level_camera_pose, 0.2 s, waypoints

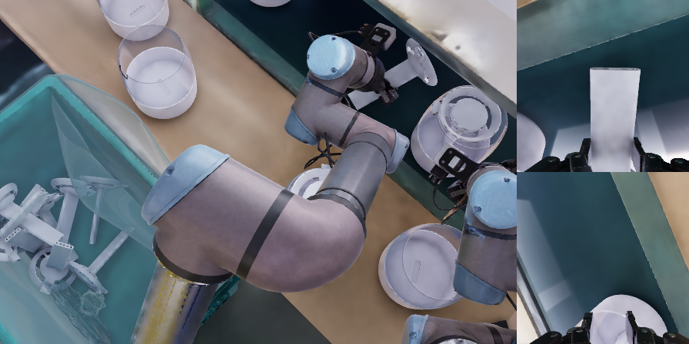R 437 934 298, 33 85 40, -84 46 -28, 36. L 285 1005 540, 54 79 27, -45 0 89, 45. Camera 1066, 0 95 31, 100 0 0
R609733325533585540416546472036 L571751385554579527455500589045

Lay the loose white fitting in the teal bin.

R609733325533585540416546471036 L559750385554579527455500590005
